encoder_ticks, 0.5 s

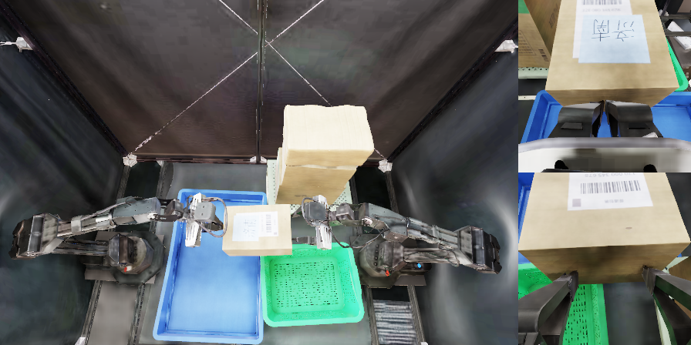R joints -15 -32 27 17 46 -22, 49 -114 315, -1 77 -63, 100 0 -1, 64. L joints 15 -30 27 -16 46 20, 50 112 303, -3 -76 -65, -100 2 2, 0. Camera -166 8 1139, 44 -1 -90, 1 -100 2
1876,1683,2353,2243,2568,1796,64,2220,1710,2354,1869,2572,2274,0

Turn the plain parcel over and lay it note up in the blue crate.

1892,1710,2353,2218,2533,1825,64,2197,1710,2363,1888,2556,2255,0
